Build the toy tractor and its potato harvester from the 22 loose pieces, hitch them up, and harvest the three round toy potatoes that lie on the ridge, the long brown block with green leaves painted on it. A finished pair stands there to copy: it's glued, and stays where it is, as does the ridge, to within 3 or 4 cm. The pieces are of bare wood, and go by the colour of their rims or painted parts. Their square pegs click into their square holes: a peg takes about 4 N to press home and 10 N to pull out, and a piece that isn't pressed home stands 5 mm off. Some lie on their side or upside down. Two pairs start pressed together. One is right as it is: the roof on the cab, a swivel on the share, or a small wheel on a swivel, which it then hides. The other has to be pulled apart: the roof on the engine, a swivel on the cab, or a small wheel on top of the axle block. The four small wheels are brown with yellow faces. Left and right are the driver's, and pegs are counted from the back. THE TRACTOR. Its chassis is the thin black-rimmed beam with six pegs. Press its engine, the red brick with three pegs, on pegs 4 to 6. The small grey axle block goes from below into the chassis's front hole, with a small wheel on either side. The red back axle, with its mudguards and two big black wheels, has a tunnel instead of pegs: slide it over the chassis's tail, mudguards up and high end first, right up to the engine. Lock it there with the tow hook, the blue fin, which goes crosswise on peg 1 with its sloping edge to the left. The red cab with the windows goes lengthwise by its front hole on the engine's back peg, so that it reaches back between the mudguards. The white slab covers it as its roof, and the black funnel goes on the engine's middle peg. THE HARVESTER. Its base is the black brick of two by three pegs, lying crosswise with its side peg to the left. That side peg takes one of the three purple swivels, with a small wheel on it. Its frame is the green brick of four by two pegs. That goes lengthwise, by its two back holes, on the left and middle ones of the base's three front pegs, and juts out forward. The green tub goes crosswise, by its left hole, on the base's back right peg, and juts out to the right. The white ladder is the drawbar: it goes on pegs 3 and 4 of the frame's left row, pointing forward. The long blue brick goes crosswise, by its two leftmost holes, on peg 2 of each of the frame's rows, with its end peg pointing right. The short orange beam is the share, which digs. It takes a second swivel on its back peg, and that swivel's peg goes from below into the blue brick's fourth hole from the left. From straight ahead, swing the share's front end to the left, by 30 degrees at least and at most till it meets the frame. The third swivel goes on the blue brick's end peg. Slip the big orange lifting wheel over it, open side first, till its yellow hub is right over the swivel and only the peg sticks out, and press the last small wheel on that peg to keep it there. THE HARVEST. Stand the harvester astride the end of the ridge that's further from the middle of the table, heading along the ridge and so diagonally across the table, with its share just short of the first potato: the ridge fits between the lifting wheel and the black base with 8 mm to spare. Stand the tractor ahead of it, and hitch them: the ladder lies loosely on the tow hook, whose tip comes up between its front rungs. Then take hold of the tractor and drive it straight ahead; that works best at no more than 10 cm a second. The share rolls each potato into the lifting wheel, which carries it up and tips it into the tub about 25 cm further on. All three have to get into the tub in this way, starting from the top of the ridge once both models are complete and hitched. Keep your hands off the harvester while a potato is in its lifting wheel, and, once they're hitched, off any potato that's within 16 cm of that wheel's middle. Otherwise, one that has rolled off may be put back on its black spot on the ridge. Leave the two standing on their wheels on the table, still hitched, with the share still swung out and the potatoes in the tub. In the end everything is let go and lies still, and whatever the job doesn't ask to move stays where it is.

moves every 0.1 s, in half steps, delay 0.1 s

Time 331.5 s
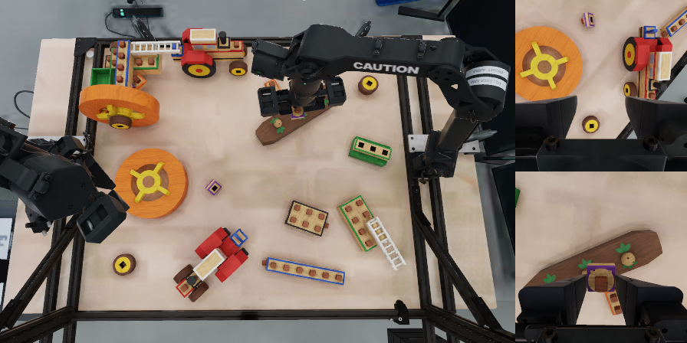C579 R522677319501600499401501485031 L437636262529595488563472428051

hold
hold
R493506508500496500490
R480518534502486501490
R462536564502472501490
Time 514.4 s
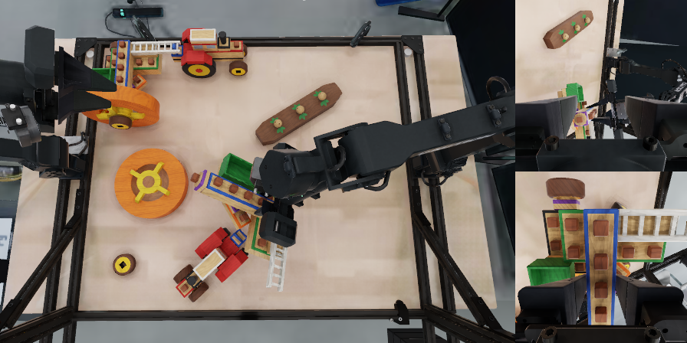C579 R498652259446581477484463408031 L444608298583555510554416510050

hold
hold
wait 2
L507520496496500507500
L527572485487502523500
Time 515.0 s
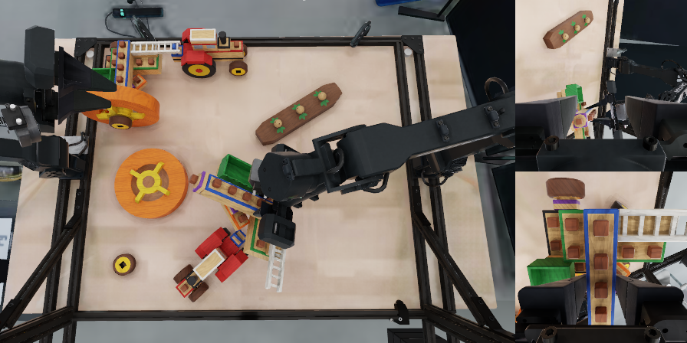C579 R498652259446581477484463408031 L444608298583555510554416510050

L541642466478504546500
L536706448475502565500
L509740434476498576500
L466748432484496583500
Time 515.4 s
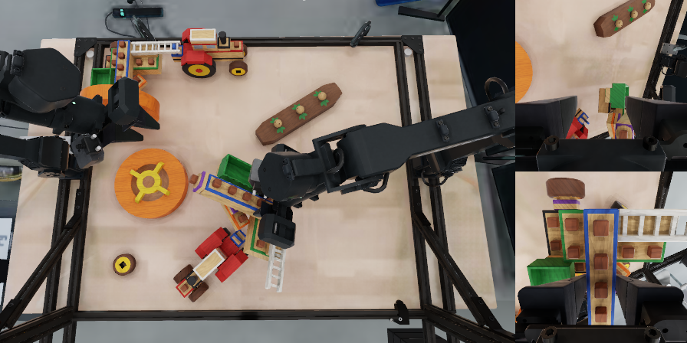C579 R498652259446581477484463408032 L450639290559581500579442519050

L428730439493494581500
L405694453501494573500
L408642473506494558500
L435582487504496535500
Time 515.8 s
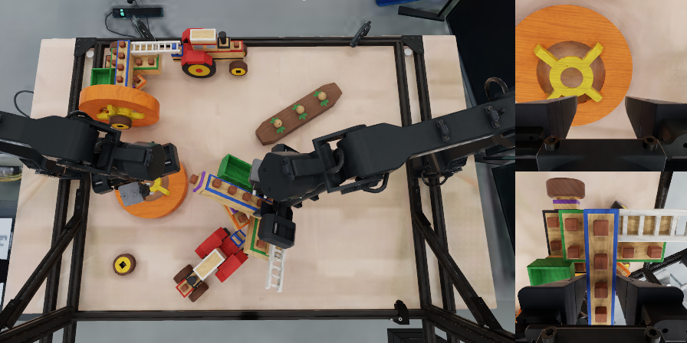C579 R498652259446581477484463408032 L434681279510599498596491525050

L472532496502498513500
L494506500
hold
hold
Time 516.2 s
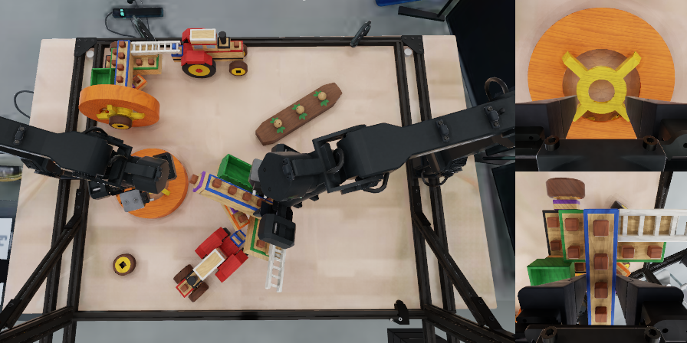C579 R498652259446581477484463408032 L428688278500600500597500526050

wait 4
L500498500500500500529
L502498499500500500529
L500500500500500500518
hold
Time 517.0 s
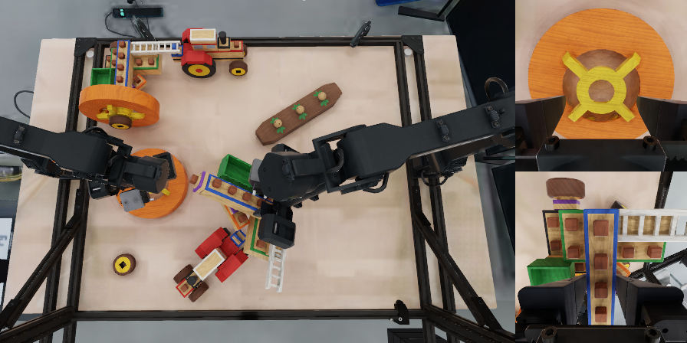C579 R498652259446581477484463408032 L428687278500600500597500526077

hold
hold
hold
L500506500
L502510501
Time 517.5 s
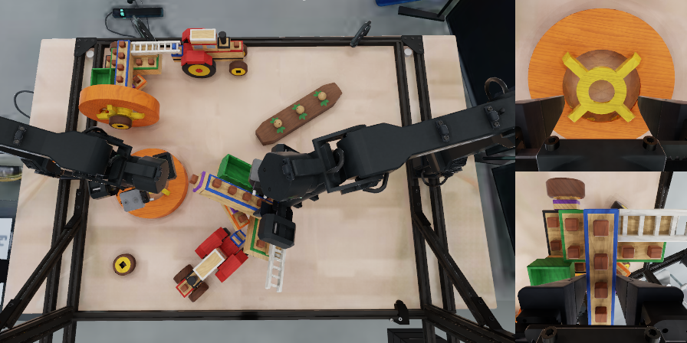C579 R498652259446581477484463408032 L428688278500600500597500526078

L500514500
L500514500
L500512500
L500510500
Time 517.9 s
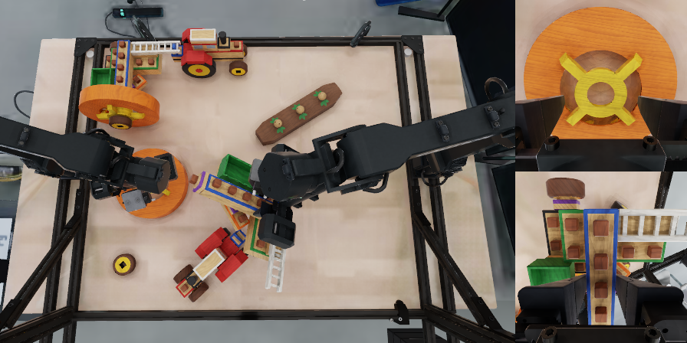C579 R498652259446581477484463408032 L429690278500600500597500526078

L498510499
L498512499
L498512499
L500510500
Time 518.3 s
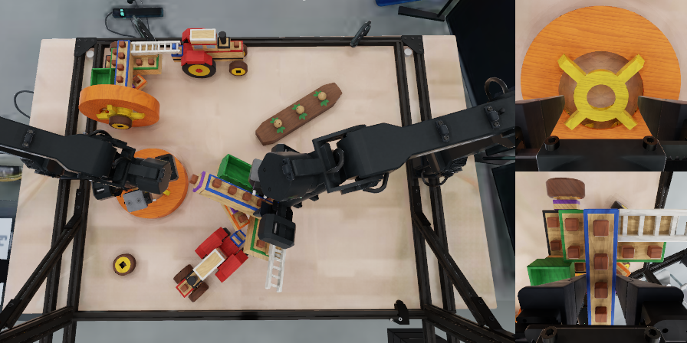C579 R498652259446581477484463408032 L429692278500600500597500526078

L500510500
L500510500
L500510500
L500510500
